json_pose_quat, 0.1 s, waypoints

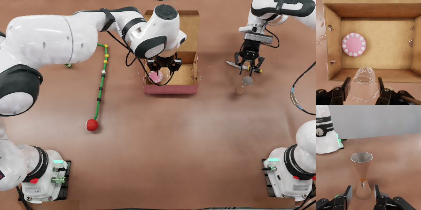R 416 -392 77, -90 23 -37, 24 97 0, 45. L 376 0 163, 0 0 -100, -1 -100 0, 53. Camera -121 20 1020, 37 1 -93, -1 -100 -1
{"right": {"position": [0.416, -0.392, 0.077], "rotation": [0.556, -0.101, -0.822, -0.071], "gripper": 0.045}, "left": {"position": [0.376, 0.000, 0.163], "rotation": [0.001, -1.000, 0.006, 0.001], "gripper": 0.053}}

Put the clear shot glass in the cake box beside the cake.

{"right": {"position": [0.411, -0.391, 0.075], "rotation": [0.555, -0.106, -0.822, -0.070]}, "left": {"position": [0.377, 0.000, 0.160], "rotation": [0.001, -1.000, 0.011, 0.002], "gripper": 0.012}}
